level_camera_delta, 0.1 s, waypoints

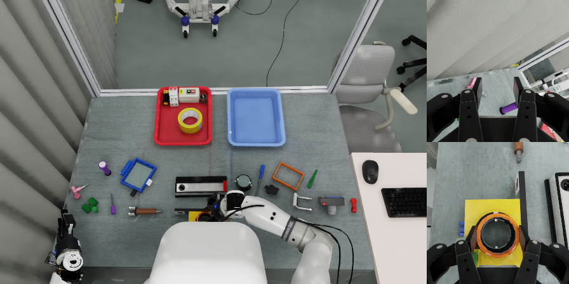R -29 1191 352, -50 86 1, 2 0 100, 61. L -521 1126 341, -42 25 87, 46 -77 44, 43. Camera 1292, 0 87 49, 100 0 0

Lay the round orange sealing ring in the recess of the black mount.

R497502496499499500459 L500500500500500500499
